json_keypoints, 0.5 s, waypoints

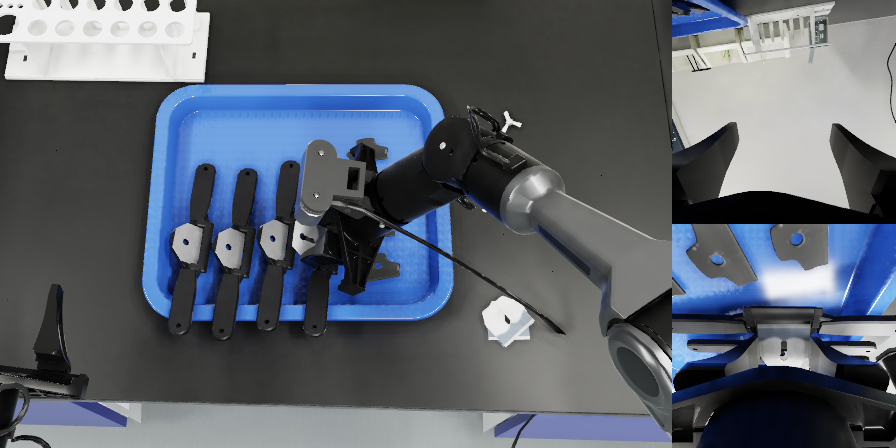R 284 22 45, -5 62 -79, -99 8 13, 44. L 184 298 166, 100 -9 -3, 9 99 12, 86. Camera -3 0 846, 35 0 -94, 1 -100 0
{"right": {"points": [289.9, -52.0, 139.5, 315.4, 19.3, 41.0, 252.0, 24.6, 49.3]}, "left": {"points": [64.2, 308.5, 170.3, 188.5, 350.0, 172.5, 178.8, 245.6, 159.8]}}

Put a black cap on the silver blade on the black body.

{"right": {"points": [290.1, -52.8, 141.3, 322.9, 17.9, 41.8, 244.6, 24.3, 52.1]}}
